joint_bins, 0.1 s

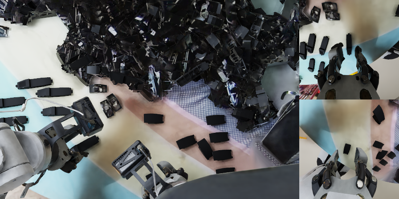R joints -46 -65 5 -125 -70 57 87, 239 25 46, 35 24 -90, 56 -83 0, 50. L joints 71 -40 -58 -115 42 -29 -66, 336 179 46, 17 -39 -91, -93 -38 -1, 32. Camera 173 47 990, 25 -4 -97, -15 -99 0

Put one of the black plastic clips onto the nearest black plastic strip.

128 128 128 129 128 128 128 105 128 128 128 128 128 128 128 68
